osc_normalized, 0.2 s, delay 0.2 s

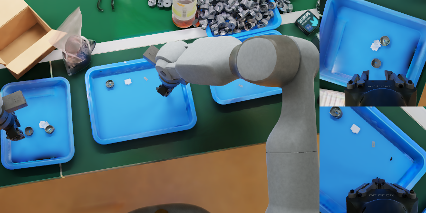R 502 -67 15, 7 2 -100, 68 -73 3, 2. L 419 407 40, 0 0 -100, -95 -32 0, 40. Camera 90 12 1250, 28 -3 -96, -12 -99 0

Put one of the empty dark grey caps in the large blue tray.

[0.000, 0.000, 0.000, 0.000, 0.000, 0.000, 1.00, 0.012, -0.019, -0.013, -0.001, -0.005, 0.001, 0.23]
